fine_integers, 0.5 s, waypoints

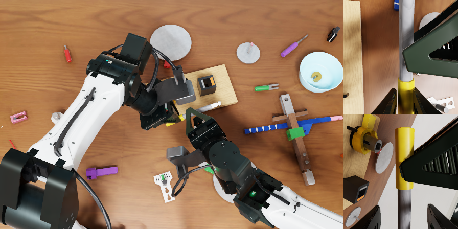R 290 -14 162, 85 40 -34, 16 41 90, 40. L 290 31 154, -10 -62 -78, -95 -17 25, 14. Camera 35 35 898, 33 1 -94, 1 -100 0
28994,-1435,16236,8309,19141,11073,3957,28977,3119,15448,19881,-15328,4246,1380

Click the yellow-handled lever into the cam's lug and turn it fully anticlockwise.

29068,-1409,16372,8315,19094,11127,0,29029,3098,15473,19887,-15343,4253,15
